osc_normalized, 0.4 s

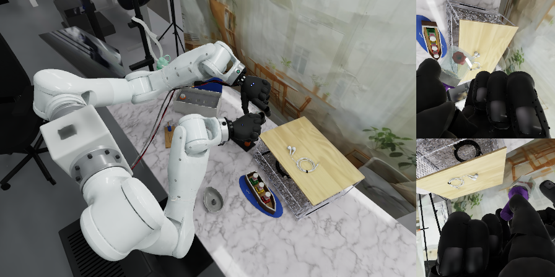R 479 -123 370, 76 43 -49, -56 81 -16, 14, tips 7 -129 190, 20 -144 183, 11 -119 114, 15 -111 103, 21 -115 96. L 551 -78 354, 9 -14 -99, 57 -81 16, 59, tips -48 119 204, -38 186 204, -11 118 119, -7 114 105, 2 117 92. Camera 42 -428 964, 37 47 -80, 79 -61 0

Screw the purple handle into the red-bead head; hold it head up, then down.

[-0.010, -0.003, 0.027, 0.366, -0.100, 0.145, 1.00, 0.000, 0.000, 0.000, 0.000, 0.000, 0.000, 0.000, 0.000, 0.000, 0.000, 0.000, 0.000, 0.000, 0.000, 0.000, 0.024, 0.182, 0.093, -0.324, 0.236, 0.164, -0.37, 0.000, 0.000, 0.000, 0.000, 0.000, 0.000, 0.000, 0.000, 0.000, 0.000, 0.000, 0.000, 0.000, 0.000, 0.000]
